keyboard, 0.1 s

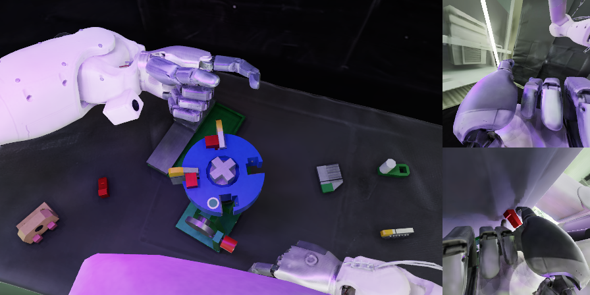R 84 781 31, -51 82 -27, 47 1 -88, 36, tips -47 -71 200, -42 -113 200, -21 -75 99, -2 -79 92, 15 -87 82. L 12 429 271, 60 -40 -70, 75 58 31, 62, tips -55 62 200, -54 136 201, -20 75 102, 0 77 96, 19 83 84. Camera 796, 0 92 40, 100 0 0

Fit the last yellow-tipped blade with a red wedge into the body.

R> a1 f1 z2 L> z2
